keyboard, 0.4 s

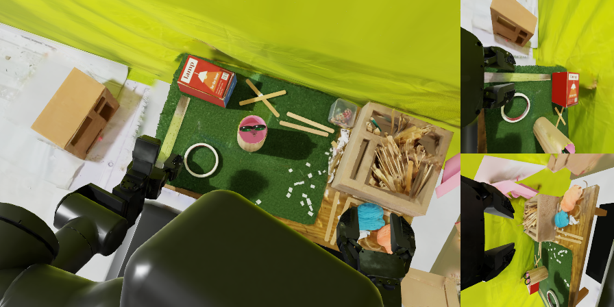R 280 1007 29, 14 58 80, -99 0 17, 67. L -164 1201 173, 19 82 54, 95 0 -33, 37. Camera 1212, 0 99 14, 100 0 0

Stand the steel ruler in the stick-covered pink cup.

L> x25
